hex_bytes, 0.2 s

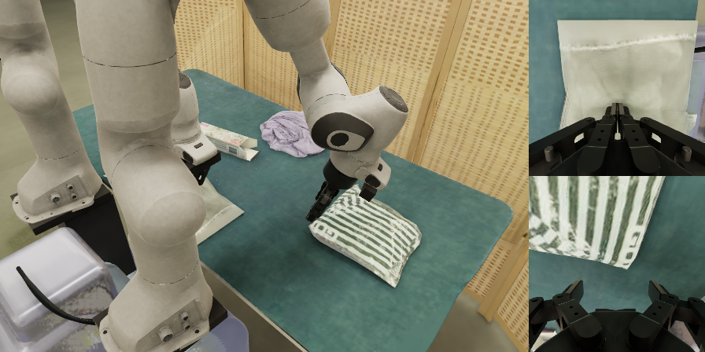R 127 635 683, -33 93 14, -42 -2 -91, 85. L -187 678 771, 0 100 2, -68 1 -73, 1. Camera 721, 0 62 78, 100 0 0

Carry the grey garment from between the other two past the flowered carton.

6DB89086A8538008DC002800800800800800800FFF
